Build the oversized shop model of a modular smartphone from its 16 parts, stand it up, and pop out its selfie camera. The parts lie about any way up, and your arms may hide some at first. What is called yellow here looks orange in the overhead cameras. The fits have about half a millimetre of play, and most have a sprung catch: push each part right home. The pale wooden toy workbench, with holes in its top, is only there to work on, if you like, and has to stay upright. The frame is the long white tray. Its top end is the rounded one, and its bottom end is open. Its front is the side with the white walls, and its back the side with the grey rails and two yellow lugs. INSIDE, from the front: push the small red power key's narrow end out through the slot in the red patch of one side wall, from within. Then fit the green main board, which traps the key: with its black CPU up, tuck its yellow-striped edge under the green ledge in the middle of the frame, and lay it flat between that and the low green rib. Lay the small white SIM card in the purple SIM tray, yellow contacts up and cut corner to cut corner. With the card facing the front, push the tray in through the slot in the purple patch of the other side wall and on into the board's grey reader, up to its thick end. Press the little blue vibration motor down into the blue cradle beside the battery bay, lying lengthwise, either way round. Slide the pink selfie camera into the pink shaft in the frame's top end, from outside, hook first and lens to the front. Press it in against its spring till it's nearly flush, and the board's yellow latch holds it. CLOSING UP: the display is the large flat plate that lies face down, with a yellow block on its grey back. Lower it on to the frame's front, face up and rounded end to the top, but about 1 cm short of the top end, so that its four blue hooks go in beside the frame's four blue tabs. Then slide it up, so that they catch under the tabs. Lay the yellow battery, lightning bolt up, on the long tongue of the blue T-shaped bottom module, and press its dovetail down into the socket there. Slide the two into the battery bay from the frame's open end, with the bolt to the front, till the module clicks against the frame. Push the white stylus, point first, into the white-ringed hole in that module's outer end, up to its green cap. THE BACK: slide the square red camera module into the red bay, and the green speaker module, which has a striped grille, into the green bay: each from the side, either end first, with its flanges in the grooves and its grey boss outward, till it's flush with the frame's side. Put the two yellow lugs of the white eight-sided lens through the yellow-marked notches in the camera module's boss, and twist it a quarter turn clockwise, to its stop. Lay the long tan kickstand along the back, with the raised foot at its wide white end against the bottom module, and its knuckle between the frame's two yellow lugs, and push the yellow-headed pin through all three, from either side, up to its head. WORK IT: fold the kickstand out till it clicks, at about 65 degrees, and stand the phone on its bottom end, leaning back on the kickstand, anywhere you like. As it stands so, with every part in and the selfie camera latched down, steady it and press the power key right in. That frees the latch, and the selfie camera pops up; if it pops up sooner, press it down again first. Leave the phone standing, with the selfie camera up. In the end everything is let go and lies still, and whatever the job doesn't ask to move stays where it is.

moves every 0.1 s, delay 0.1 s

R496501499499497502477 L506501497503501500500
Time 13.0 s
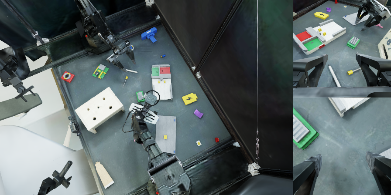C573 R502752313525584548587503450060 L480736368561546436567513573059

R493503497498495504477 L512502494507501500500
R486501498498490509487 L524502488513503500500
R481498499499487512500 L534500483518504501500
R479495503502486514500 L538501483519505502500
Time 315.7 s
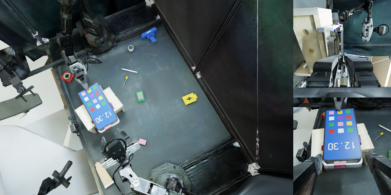C573 R465691274452535580586502551059 L430717328555508417495600507004

R500511502499501495500
R500511502500501495500
R500510503500501495500
R500510503500501495500
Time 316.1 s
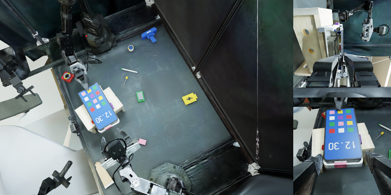C573 R465692274452535580586503550059 L430717328555509417495600507004

R500511502500501495500
R500511503500501495500
R500510503500501495500
R499510502500501496500
R499511502500501495500
R499510502500500495500
R499511502500500495500
R499511502499501496500
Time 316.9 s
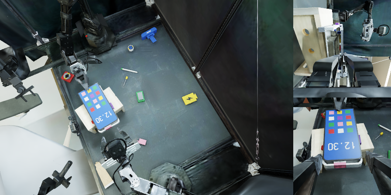C573 R465692274452535580586503550059 L430717328555509417494600507004

R500511503499501495500
R500510503500501495500
R500511503500501495500
R500510503500501496500
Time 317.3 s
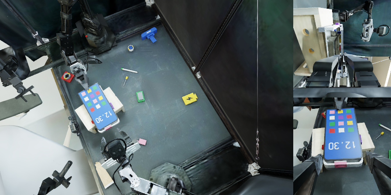C573 R465692274452536580586502551059 L430717328555509417494600507004

R500511502500501496500
R500510502500501496500
R500511503500501495500
R500512503500501495500
R501511503499501495500 L500501500500500501514
R500511502499501495500 L501501500500500501508
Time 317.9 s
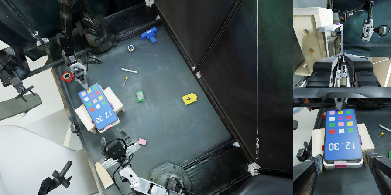C573 R465692274452535580586503551059 L430717328555509417494600507006

R500511502500501496500
R500510503500501496500
R500510503500501495500
R500511503500501495500
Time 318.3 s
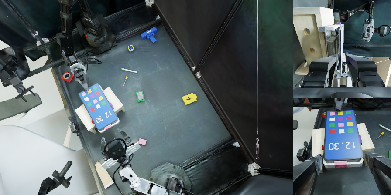C573 R465692274452535580586503551059 L430718328554510417493600507013

R501511503500501495500 L500499502
R500510503500501496500 L499499503
R500511502500501495500 L498499504
R500511502500501495500 L497499506
R500512503499501495500 L497499506
R500511503499501496500 L496499505
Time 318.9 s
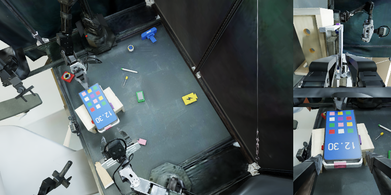C573 R465692274452535580586502551059 L430717329555509417493600506013

R500511503500501496500 L497499504
R500511503500501495500 L498499503
R500511503500501495500 L498499503
R500512503500501495500 L498499503
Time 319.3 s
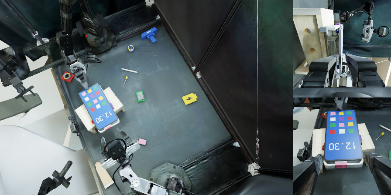C573 R465691274451535580586503551059 L429717329555509417493600506013

R500511503500501495500 L498499503501501499488
R500511502499501495500 L498499502500500499488
R500511503500501495500 L498500502
R501511503500501495500 L498501502
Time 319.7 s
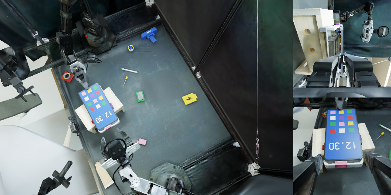C573 R465692274452535580586503551059 L430717329555509417493600506005

R501511503500501495500 L498501502
R501511503500501495500 L498500502
R500510502500501496500 L498501502
R500511503500501495500 L497500502
R500511503500501495500 L498500502
R501511503500501495500 L498501502
R500511503500501495500 L498501502
R501512503500501495500 L498501501
R500511503500501495500 L498500501
R501511503500501495500 L498501502
R500511503500501495500 L498501501
R500512502499501495500 L498501502
R500511503500501495500 L498501501
R500511503500501495500 L498500502
R501511503500501495500 L498501502
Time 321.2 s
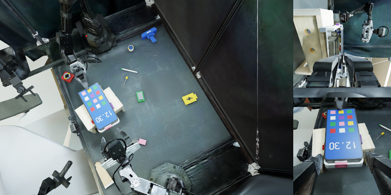C573 R465692274452535580586503551059 L429717329555509417493600506004

R500511503500501495500 L498502501
R500511503499501495500 L498502501499501499497
R500512503500501495500 L498503501497501500497
R500510503500501496500 L498504502497501500497
R500511503500501495500 L499505502
R500511502500501495500 L499505502498501499497
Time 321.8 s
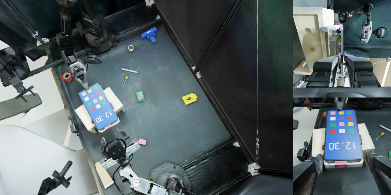C573 R465691274451535580586502551059 L429718329555507417492600503004

R500511503500501495500 L499504502
R500511503500501495500 L499503502
R500511503499501496500 L499503502499501499497
R500511503499501495500 L499502502
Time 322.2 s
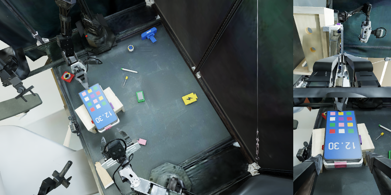C573 R465691274452535580586502551059 L429719329555505417492600500004

R500511503500501496500 L500502502
R501511503500502496500 L500502502
R500511503500501495500 L501501503
R501511503500501495500 L501502503501502499497
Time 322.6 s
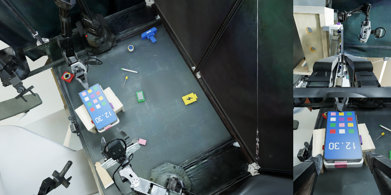C573 R465691274451535580586503551059 L429719329555504417492600499004

R501511503499501495500 L501502503
R500511503500501495500 L501501503
R500512503500501495500 L501501503
R500511503500501495500 L500503503
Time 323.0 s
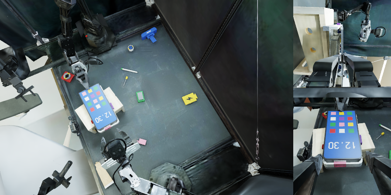C573 R465692274451535580586502551059 L430719329554504416492600500004

R500511503499501495500 L501503503501501498497
R500511503499501495500 L501504503501501497497
R500511503500501496500 L500506502501500496497
R500511503500502496500 L500506502501500496497
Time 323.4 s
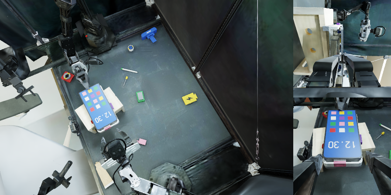C573 R465692274451536580586503551059 L430719329553503416494600499004

R501510503500502496500 L500507503502500496497
R501511503500501495500 L501508503502500497497
R500511503500501495500 L501507503
R500511503500501495500 L501508503
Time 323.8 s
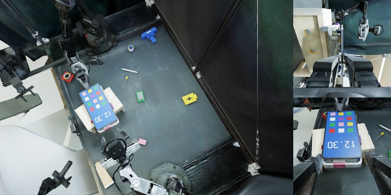C573 R465691274452535580586503551059 L430719329554500416498600498004

R500512503500501495500 L501507503
R500512503500501495500 L501507503
R501511503500501495500 L501507503503500499497
R500511503499501495500 L501507503503500499497
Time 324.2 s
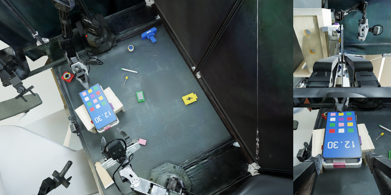C573 R465691274452535580586503551059 L430719329554499416498600498004

R499512502499501495500 L501507503
R500511503500501495500 L501507503
R500511503500501495500 L501507503503500500497
R500511503500501495500 L501507503503500500497
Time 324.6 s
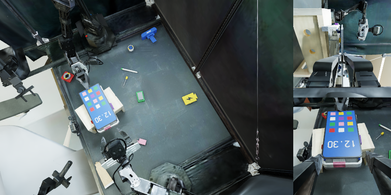C573 R465692274452535580586503551059 L430719329554499416498600498004

R500512503500501495500 L500507503503500500497
R500511502500501495500 L501507503503500499497
R501511503500501495500 L500507503503501499497
R500511503500501495500 L502507503503500499497
R499511503499501495500 L501507503
R500511503500501495500 L501508503503500499497
R500510503500501496500 L501507503
R499511503500501495500 L501507503
R500511503500501495500 L500507503
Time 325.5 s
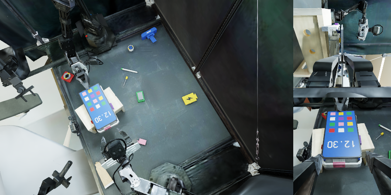C573 R465691274452535580586502551059 L430719329554499416498600498004

R500511503500501495500 L501507503
R500511503500501496500 L501506503
R500512503499501495500 L501506503502500500497
R500512503499501495500 L501504503502501501497
R500511503500501495500 L501503503501501502497
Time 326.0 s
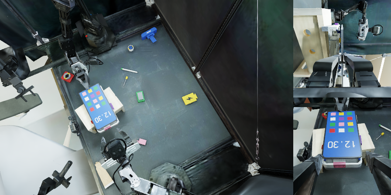C573 R465692274451535580586503551059 L430719329554499416498600498004

R500510503500501495500 L501503503501501502497
R500511503500501495500 L500501503500501502497
R500511502500501495500 L501501503500501502497
R500510503500501496500 L501500503500501502497
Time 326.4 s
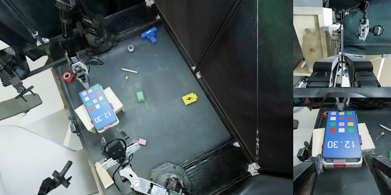C573 R465692274451535580586503551059 L430719329553500415495600497004

R501511503500501495500 L500501503500501502497
R500511503500501495500 L501501503499501503497
R500511502500501495500 L501502503
R501511503500501495500 L501502503500500502497
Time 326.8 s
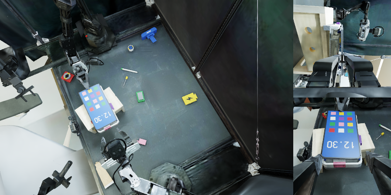C573 R465692274452535580586502551059 L430719329552501415491600496004

R500511503500501495500 L502502503
R500511503500501495500 L502503503500500502497
R500512503500501495500 L501502503
R500511503500501495500 L501503503
